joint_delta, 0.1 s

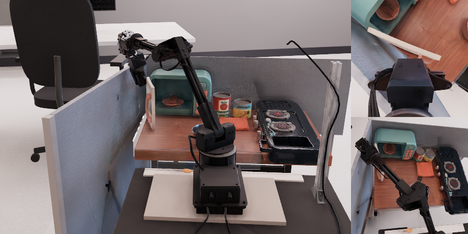R joints 39 39 -42 -20 91 92, 383 235 164, 21 -26 -94, -82 -58 -2, 16. Camera -999 53 566, 93 4 -36, 5 -100 0

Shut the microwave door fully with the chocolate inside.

R505499505496501505499
